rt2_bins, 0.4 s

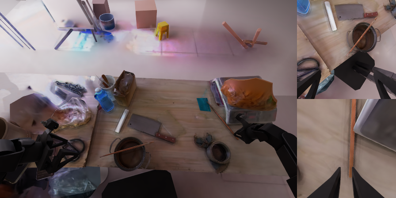R 381 -649 43, 19 6 -98, 24 -97 -1, 19. L 475 147 261, 6 -53 -84, -71 -62 34, 92. Base. Camera 353 -121 745, 46 -12 -88, -24 -97 1

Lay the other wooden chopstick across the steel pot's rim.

0 126 126 127 127 129 126 204 128 128 128 128 128 128 22 128 128 128
